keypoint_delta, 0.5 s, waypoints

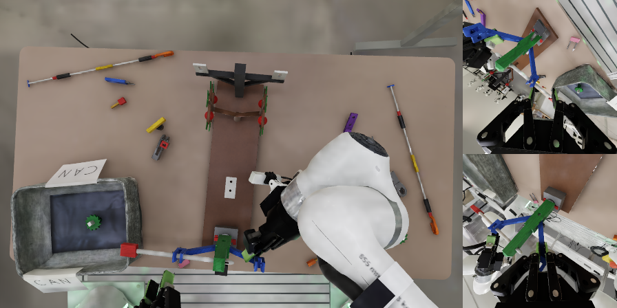R 28 673 -199, -51 55 -66, 77 64 -6, 14. L -153 615 -238, 1 81 59, -74 41 -54, 44. Camera 852, -2 100 2, 100 2 0

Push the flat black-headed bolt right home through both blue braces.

R500500500511508499490491501 L536575438475419589510433544
